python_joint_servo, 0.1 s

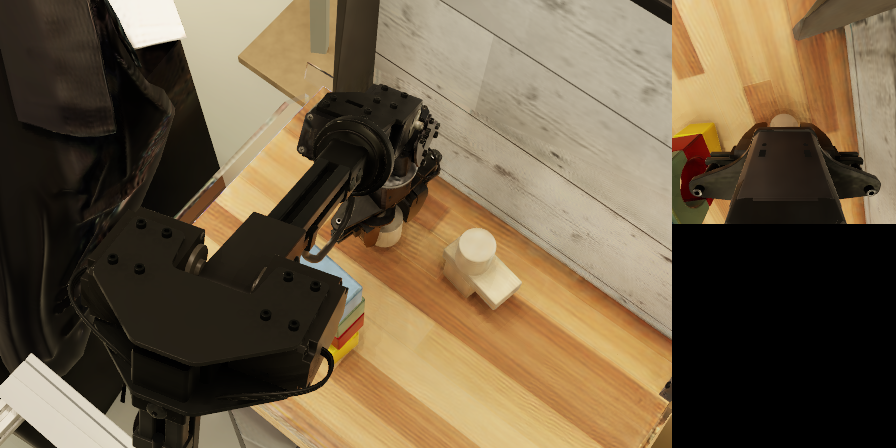R joints 17 25 12 3 52 -61, 338 90 41, 1 0 -100, 97 -25 1, 28. Camera 58 -83 770, 32 25 -91, 62 -78 0
arm.servo_j([0.304, 0.432, 0.212, 0.055, 0.911, -1.064])
arm.gripper.move(0.028)

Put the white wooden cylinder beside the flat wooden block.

arm.servo_j([0.297, 0.450, 0.203, 0.058, 0.912, -1.063])
arm.gripper.move(0.017)
